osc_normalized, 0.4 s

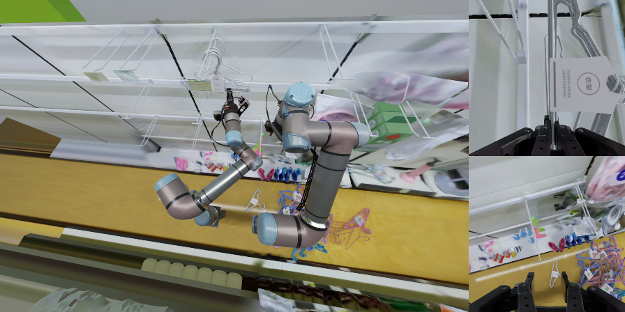R 454 -133 1304, 17 0 -99, -28 -96 -5, 41. L 666 129 1376, 98 20 3, -2 -5 100, 6. Camera 81 2 1898, 37 10 -92, 11 -99 -6

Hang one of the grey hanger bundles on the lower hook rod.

[0.000, 0.000, 0.000, 0.000, 0.000, 0.000, 0.07, -0.003, -0.006, -0.004, -0.017, -0.008, 0.000, 1.00]
